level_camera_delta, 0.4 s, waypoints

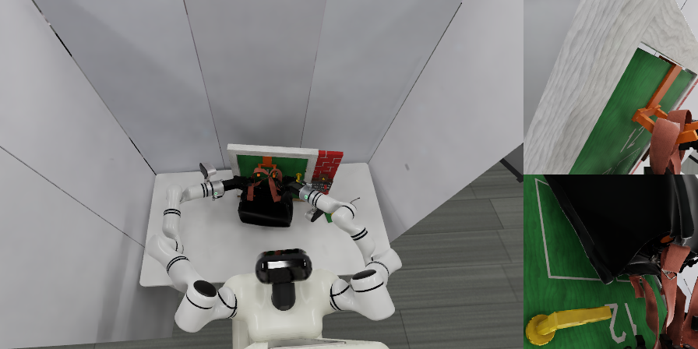R 51 1063 571, -68 37 63, -73 -23 -65, 20. L -69 1071 572, 87 31 38, 48 -45 -75, 11. Camera 1371, -2 87 49, 100 2 0

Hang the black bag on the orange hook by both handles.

R503504502500500499520 L501506499500501500526
